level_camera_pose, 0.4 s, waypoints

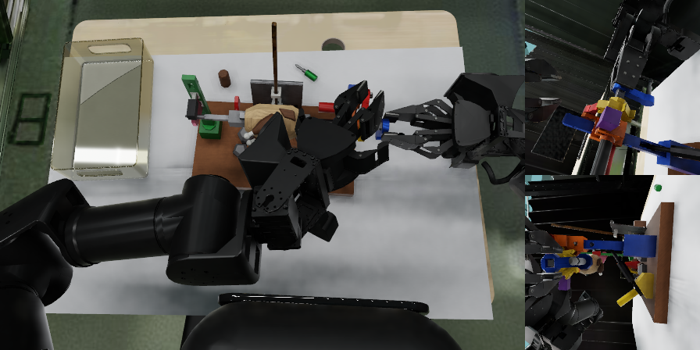R 159 664 272, -100 0 8, -8 5 -100, 23. L 111 575 278, 59 16 79, -79 33 52, 22. Camera 821, -6 96 29, 100 6 0
R540666318400500508492505400023 L528644320559516579421533552022

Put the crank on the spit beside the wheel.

R535666318400500508492505400000 L528644320559516579421533552023
